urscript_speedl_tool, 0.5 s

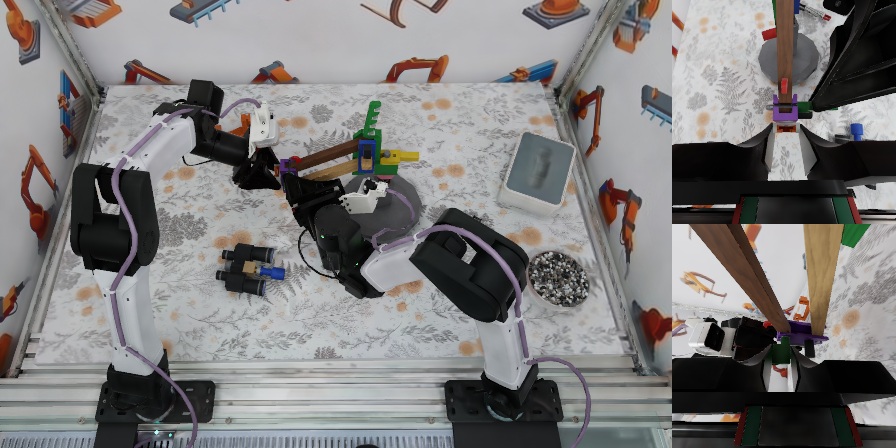R -75 803 553, -27 6 96, 23 97 1, 27. L -111 831 591, 87 50 3, 2 2 -100, 36. Camera 948, 1 87 50, 100 -1 0

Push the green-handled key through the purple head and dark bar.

speedl(in_tool([-0.003, -0.003, 0.002, -0.14, 0.00, -0.48]), a=5) # right
rq_move(255) # right
speedl(in_tool([-0.001, 0.002, -0.036, 0.00, 0.01, 0.00]), a=5) # left
rq_move(113) # left
